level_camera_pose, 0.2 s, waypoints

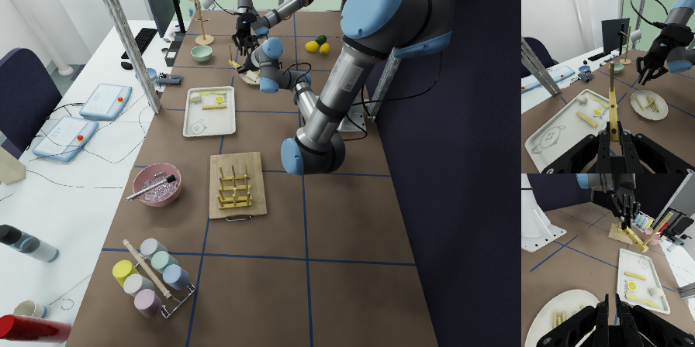R -103 824 1377, -4 71 -70, -93 -28 -22, 17. L -91 767 1137, -44 69 58, 80 0 60, 18. Camera 1015, -1 82 57, 100 1 0
R474706594496571430407472478017 L477692534456569558580500560018

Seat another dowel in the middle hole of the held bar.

R476711601501584446412475459016 L477692534456569558580500560000
